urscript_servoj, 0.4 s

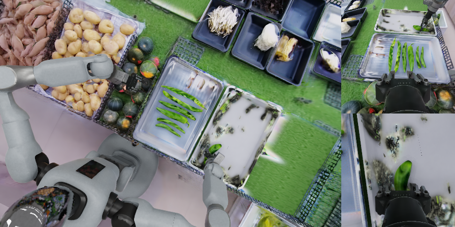R joints -127 -24 29 94 121 -10 6, 361 -527 -47, 29 -3 -96, -16 -99 -2, 58. L joints -39 -51 86 -92 -66 29 39, 516 -4 227, 10 -56 -83, -99 -5 -9, 39. Camera 392 -215 1354, 6 2 -100, 44 -90 0
servoj([-2.2215, -0.4102, 0.5077, 1.6422, 2.1172, -0.1661, 0.1045]) # right
rq_move(110) # right
servoj([-0.6871, -0.8902, 1.5087, -1.6033, -1.1450, 0.5074, 0.6807]) # left
rq_move(157) # left

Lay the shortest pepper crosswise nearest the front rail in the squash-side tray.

servoj([-2.2301, -0.4155, 0.5156, 1.6386, 2.1223, -0.1680, 0.1065]) # right
rq_move(255) # right
